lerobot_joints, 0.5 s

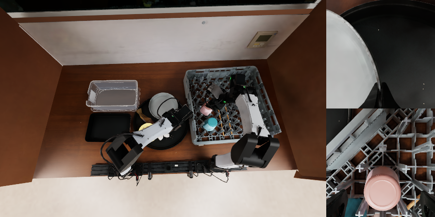R joints -12 95 78 -61 -22 -55, 353 -258 155, 28 33 -90, 73 -69 -2, 78. L joints -52 106 71 -35 -22 7, 298 -38 78, 48 -4 -87, -73 -57 -38, 4. Camera 35 25 895, 36 0 -93, -4 -100 -1
{"right_j1.pos": -11.7, "right_j2.pos": 94.9, "right_j3.pos": 78.2, "right_j4.pos": -60.7, "right_j5.pos": -21.9, "right_j6.pos": -55.1, "right_grip.pos": 81, "left_j1.pos": -52.0, "left_j2.pos": 105.5, "left_j3.pos": 71.1, "left_j4.pos": -34.7, "left_j5.pos": -22.3, "left_j6.pos": 7.0, "left_grip.pos": 4}

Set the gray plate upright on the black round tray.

{"right_j1.pos": -12.2, "right_j2.pos": 95.0, "right_j3.pos": 76.8, "right_j4.pos": -59.9, "right_j5.pos": -20.9, "right_j6.pos": -55.7, "right_grip.pos": 82, "left_j1.pos": -51.9, "left_j2.pos": 105.9, "left_j3.pos": 70.7, "left_j4.pos": -34.9, "left_j5.pos": -23.1, "left_j6.pos": 6.5, "left_grip.pos": 0}
